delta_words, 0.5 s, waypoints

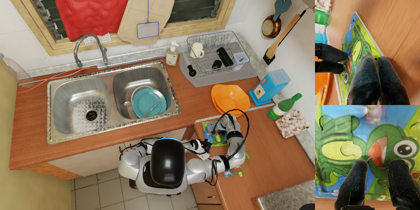R 371 996 360, 0 100 -1, -12 1 99, 22. L 309 997 283, 89 43 16, -32 83 -45, 0. Camera 1010, 2 88 47, 100 -2 0

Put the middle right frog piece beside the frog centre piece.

R down 1 tipaway 0 close 15 L left 15 down 25 away 7 tipnear 1 ccw 2 tipleft 6
